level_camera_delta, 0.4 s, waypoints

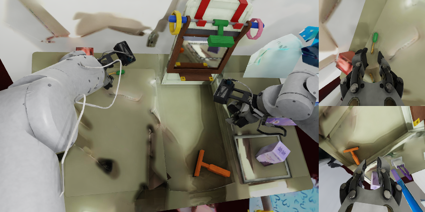R 406 719 287, -18 98 10, 49 0 87, 30. L 28 824 440, 29 82 49, 58 25 -78, 27. Camera 866, 22 90 37, 97 -24 0

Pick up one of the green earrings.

R500500500500500500501 L506515509500500500499
